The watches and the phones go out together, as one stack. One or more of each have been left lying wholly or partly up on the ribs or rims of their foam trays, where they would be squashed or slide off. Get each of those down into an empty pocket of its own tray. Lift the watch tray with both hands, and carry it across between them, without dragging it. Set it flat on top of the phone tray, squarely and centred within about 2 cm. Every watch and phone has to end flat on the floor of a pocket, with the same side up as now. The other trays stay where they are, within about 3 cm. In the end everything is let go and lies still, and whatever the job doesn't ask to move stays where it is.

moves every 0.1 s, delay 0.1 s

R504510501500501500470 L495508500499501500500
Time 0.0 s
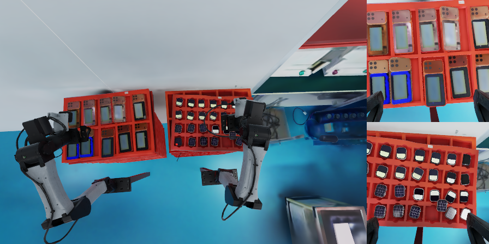C577 R555694296493589545599502512098 L381692282502589545600495505098

R507520502500501501470 L491516501498501501500
R514542499498503501484 L482535498495501501500
R520554497498504502500 L475548496493501501500
R523565496498504502500 L469557493492501502500
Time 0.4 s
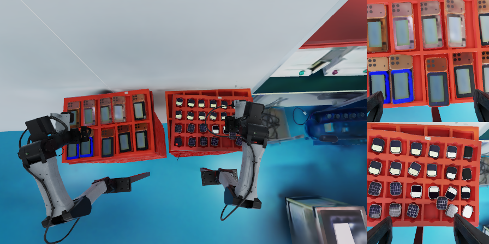C577 R558705294494592540600503508069 L378700281502592540600495507098

R524567498499504502500 L467558494493501502500
R524568500499503502500 L466559495493502502500
R525567502500503502500 L465561496492502502500
R525566502499504502500 L466561496491502502500
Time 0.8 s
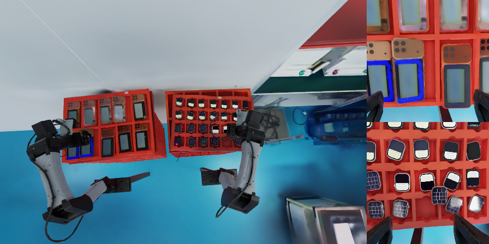C577 R566731289494595531600507500069 L368721277502596528599495510098

R524569502498504503500 L468559496490501502500
R518559503499503502500 L475548497494501502500
R513547504501501502500 L481539498497501502500
R506535507503499500500 L488532499
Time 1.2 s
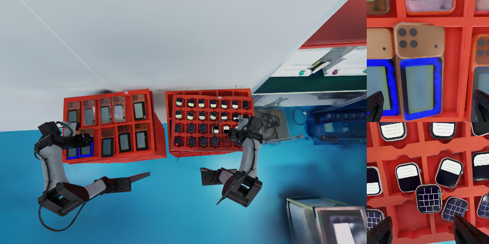C577 R573753285492597523599510492069 L360740275502598518599496511098

R502531507504499500500 L492529499
R498527503502499501500 L496526498499501500500
R496523501500499502500 L499522496498500499500
R497513502 L499513497
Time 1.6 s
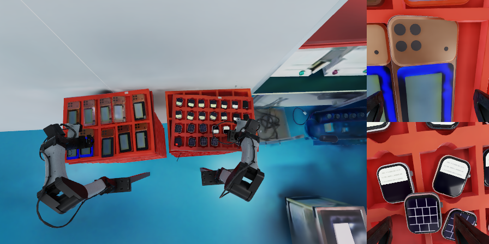C577 R573764285493597523599509492069 L359749275502598517599496510098

R497506502 L499508496
R497502500 L499504496
R496502499 L500504495
R495502498 L501504494
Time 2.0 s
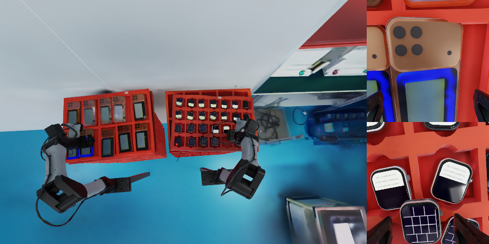C577 R574766286493597525599509492069 L358750276501598518599497510098

R495502497 L501504493497500499500
R496502497 L501504493497500499500
R496502497 L501503495
R497501497 L501502497
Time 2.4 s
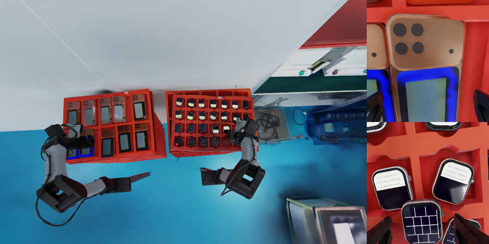C577 R573766286492597525599510492069 L358751275501598517599497510098

R498501497 L501501498
R499501498 L501500498
L501500498
hold
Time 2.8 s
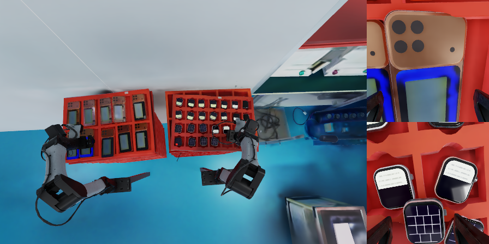C577 R573766286491597524599511492069 L358751274502599516599497510098

hold
hold
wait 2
R500502501501500500482 L500500501
R500506501501500499482
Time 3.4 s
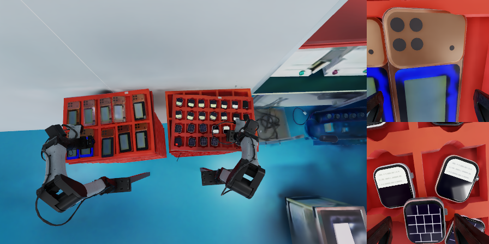C577 R573766285491597524599511492065 L358751274502599516599496510098

R500506501501500499473
R501504502501500499482
R501492499500500500490
R500482497499500500493
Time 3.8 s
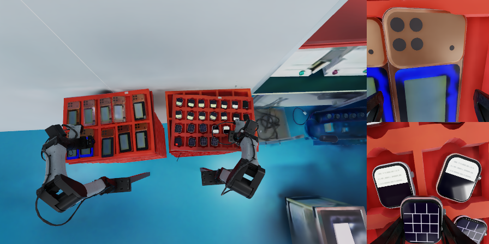C577 R572767285491597524599511492041 L358751274502599516599496510098

R493478489500497500493
R486475485502495499493
R482482483504494498490 L500500501500500500481
R477494479503494499490 L500500501500500500481
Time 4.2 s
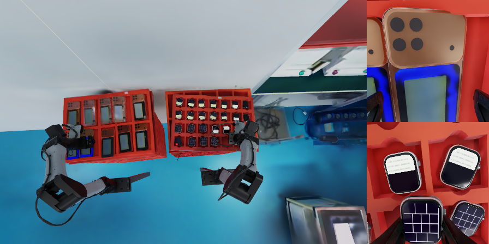C577 R570762282491597524599511494041 L358751274502599516599496510094

R481508484501495500490 L500500501500500500471
R490514493502498499490 L500500501500500500481
R497514502503499499490 L500500501500500500470
R500512508504500498490 L502500501501500499480
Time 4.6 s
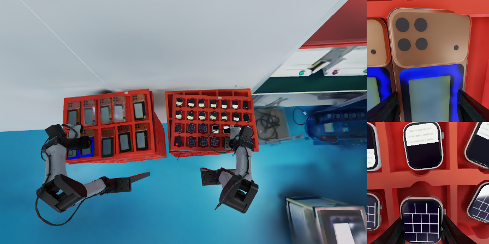C577 R564765275489597522599512499041 L357751274501599515599498510058

R501511509504500499490 L503500501501500498470
R500511507503500499490 L505501500501500497480
R501507506503500499490 L505501500500501497488
R501502507503500499490 L503501499
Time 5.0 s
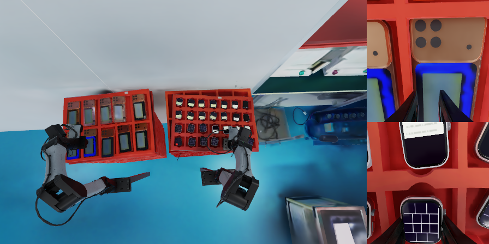C577 R564769274488597521599512500041 L358751274501599516599497510024

R501499508504501498490
R501498508503501499490
R501499506503501499490
R502498506
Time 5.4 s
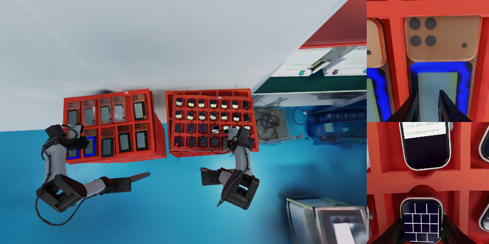C577 R564770275489597522599512500041 L359752274503599516599495510024

R501498505
R501499504
R500499502
hold
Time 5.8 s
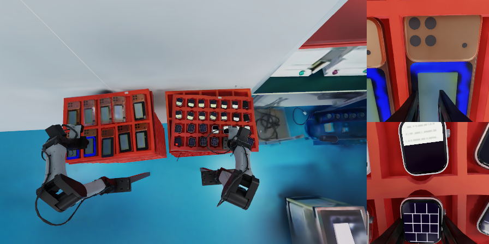C577 R564770276489597524599511499041 L359752274503599516599495510024

hold
hold
hold
R500499500500499500514 L501493498499506501500
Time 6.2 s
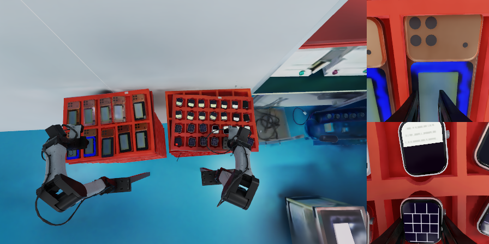C577 R564770276489596524599511499041 L358752274503599516599496510024

R500499500500499500509 L503487496498513501500
R500490496498499500505 L507476495497523501540
R498480493497498502500 L509466495497531502540
R508463503499498501500 L519469493497539503540
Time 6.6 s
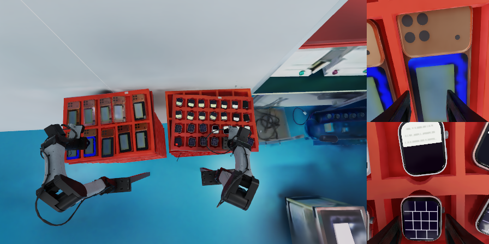C577 R564769276490597524599511499049 L359749273504599513600496497051

R518450515503497500500 L528476489497544504536
R538462532507498500495 L541486484496548504528
R551481542510498500495 L545491481496548504511
R557501545508498501500 L548497477495548504500
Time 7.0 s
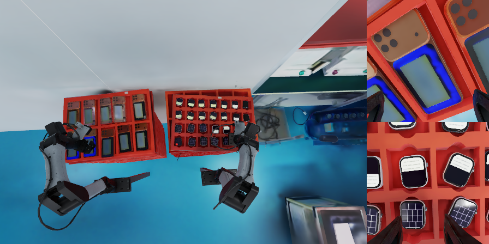C577 R572756283491595530600509499046 L366742272504600509590500456097

R558507550510497501500 L548499476494548503500
R561502556513497499500 L543500479495546503500
R564500559515498498500 L539501481495544503500
R562501556515498498500 L530503484496537503500
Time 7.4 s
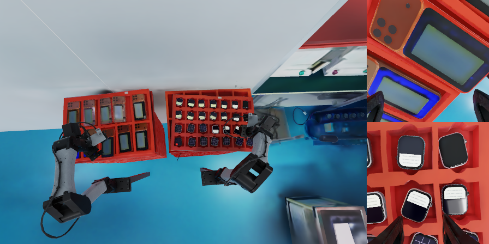C577 R590759297489593536599512498045 L380742267503600503559501419097

R559504552514498499500 L524504487497532503500
R546510541511498499500 L516510490498527502500
R535516531509499499500 L512516492498526502500
R518523518506499499500 L507519495499521502500
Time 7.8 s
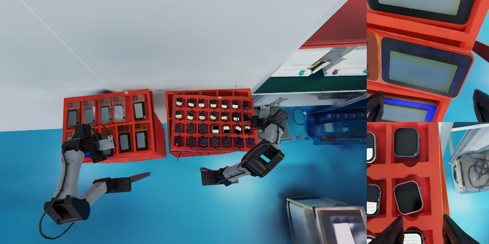C577 R607762311491588546599511499045 L387744264500600498529498404097

R510528510504499499500 L504518499500518502500
R506526505502499499500 L502515500500511501500
R501526500501499501500 L502514499500506500500
R501519499 L502510499500503499500
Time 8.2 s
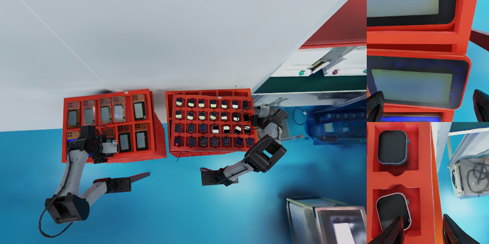C577 R609769314491587548599510499045 L388750263498600497514497401097

R501513499 L502506499
R502508500 L502502500
R502507500 L503502499
R501508499 L503502498
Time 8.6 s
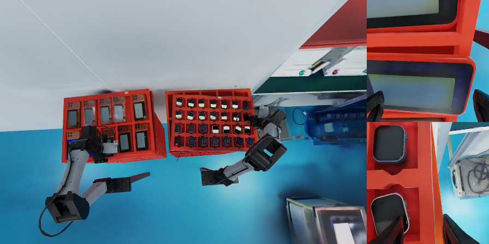C577 R609771315491587549599510499045 L388751263498600497512497401097

R501508498 L503502498
R501507498 L503501498
R501504498 L502501498
R501502499 L502500499
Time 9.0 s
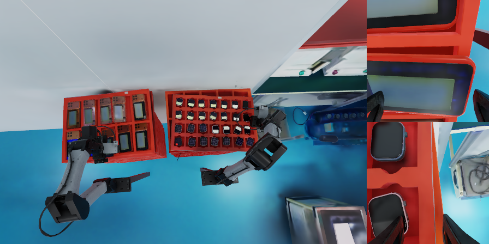C577 R609772314490587549599511500045 L388751263498600497512497401097

L502500499
L502499500
hold
hold
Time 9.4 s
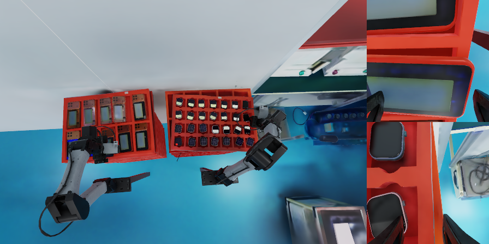C577 R609773314490587549599511500045 L388752263499600497512497401097

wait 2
L500498500
L500497500
L500497499
L500497500
L500497500
L500497501
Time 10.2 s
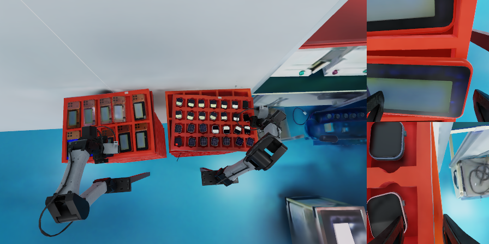C577 R609773314490587549599511500045 L389752262499600496511496401097

L500497501500500501485
L500498501501500501485
L499498501501500501490
L498498502
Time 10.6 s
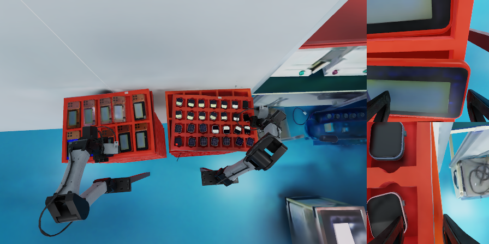C577 R609773314490587549599511500045 L389751262499600496511496401083

L498498502
L498499501
L498499501500499501484
L498500500500499500484
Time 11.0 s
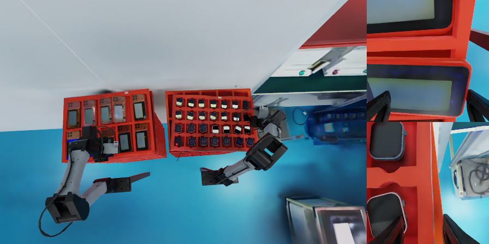C577 R609773314490587549599511500045 L389751262499600496511497401079

L498500501501499501491
L499500505
L499500505
L499500504
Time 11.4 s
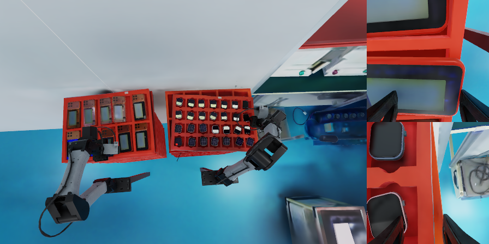C577 R609773314490587549599511500045 L389751261499600495511495401068

L499501504501500500483
L499501504501500500484
L499501505502500500491
L500501503
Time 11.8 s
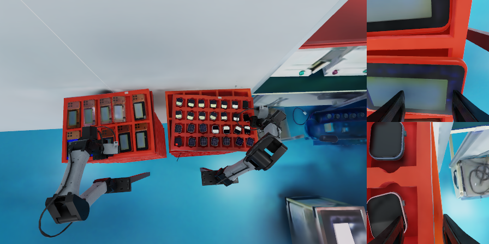C577 R609773314490587549599511500045 L389751263498600497511497401052

L501501497
L501501494497501499500
L501501494497501499483
L501501494497501499483
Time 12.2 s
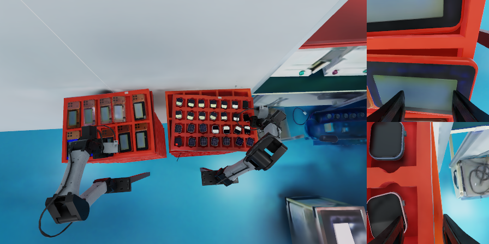C577 R609773314490587549599511500045 L388751264498600499511500401048

L501501494497500499491
L501501494
L501501496
L501501497
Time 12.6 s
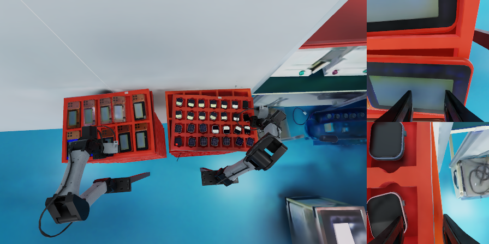C577 R609773314490587549599511500045 L389751263498600498511498401036

hold
hold
hold
hold
L501500500500500500540
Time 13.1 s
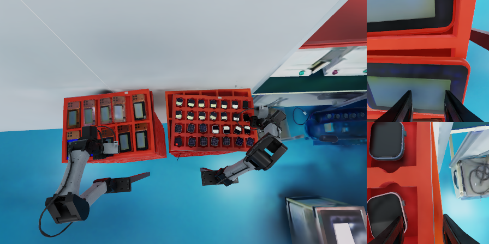C577 R609773314490587549599511500045 L389751263498600497511497401036

L500501500500500500540
L500501500500500500540
L501502495498500500519
L501503492496500500511
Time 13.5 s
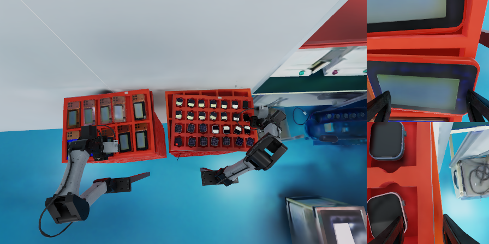C577 R609773314490587549599511500045 L388750265498600501511501401087

L502503488495500500500
L502503488495500499500
L502503488495500499500
L502506488495500500500
L502508488495500500500
L501508488495500500500
L501507488495500500500
L502507488495500499500
L502507488495500499500
L502507488495500500500
L502507488495500500500
L501507488495500500486
L502507488495500499486
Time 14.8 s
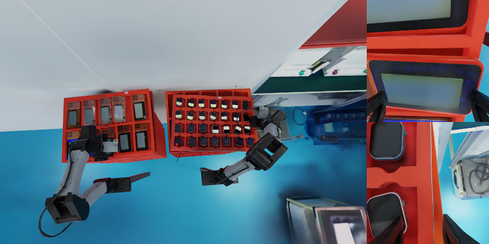C577 R609773314490587549599511500045 L388750266498600501511501401090

L501507490496500500491
L501506494
L501506495
L501506495
L501506495497500500485
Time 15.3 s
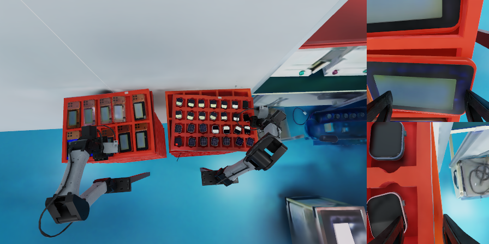C577 R609773314490587549599511500045 L389750264498600499511499401079

L501506495497500500485
L500505497499500500491
L500505501
L500505502
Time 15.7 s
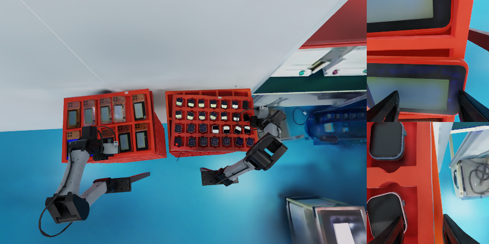C577 R609773314490587549599511500045 L389751262499600496511496401064

L500505502
L500505502501500500484
L500505502501500500484
L499504505502500500491
L499504509504500501500
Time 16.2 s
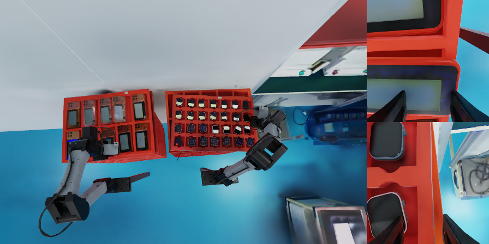C577 R609773314490587549599511500045 L389751260499600493511493401049

L499504509504500501500
L499504509504500501500
L499504509504500501485
L499504509504500501485
L499504512505500501491
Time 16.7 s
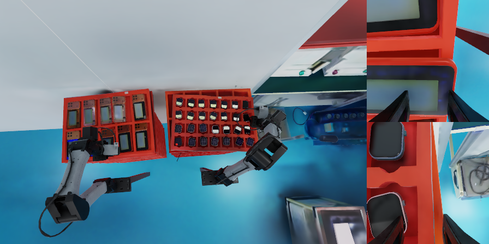C577 R609773314490587549599511500045 L389751259499600491511492401039

L498504514506500501500
L498504516507500501500
L498504516507500501500
L498504516507500501500
L498504516507500501500
L498504516507500501500
L498504516507500501500
L498504516507500501500
L498504516507500501500
L498504516507500501500
L498504516507500501500
L498498516508500501500
L498492516509500501500
L498486516510500501506
L498480516511500502506
L498481516510500502540
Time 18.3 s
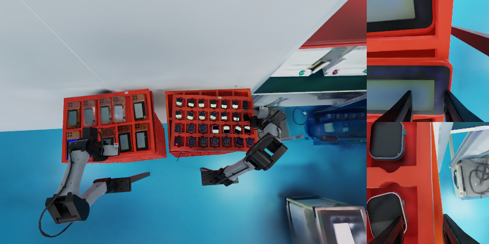C577 R609773314490587549599511500045 L389750259499600492511492401037

L498485515508500501540
L498491512506500501540
L499493512506500501522
L498493512506500501512
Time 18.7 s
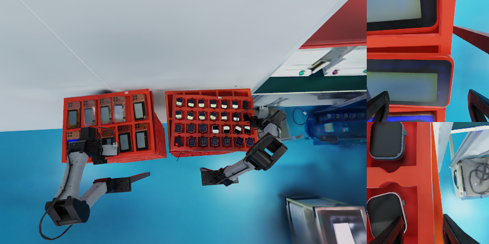C577 R609773314490587549599511500045 L389748260499600495511495401091

L498493512506500501500
L499494512506500501500
L499495510505500501500
L499497507504500501500
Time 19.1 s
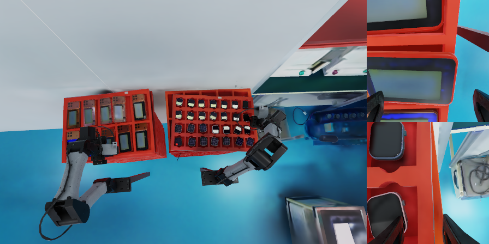C577 R609773314490587549599511500045 L389747261499600497511497401097

L499503505
L500508503
L500513501
L500516498
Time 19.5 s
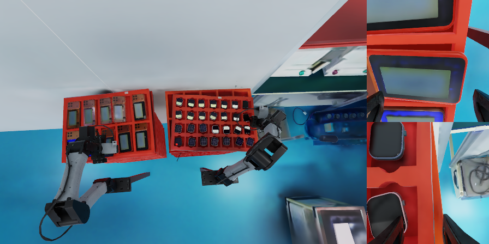C577 R609773314490587549599511500045 L389746264498600501511502401097

L500517496
L500517496
L500514496
L501511496
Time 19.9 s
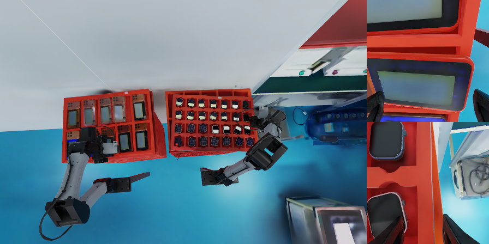C577 R609773314490587549599511500045 L389749264498600503511503401097

L501509496
L501509495497500500500
L500509494496500500500
L500509493496500500500
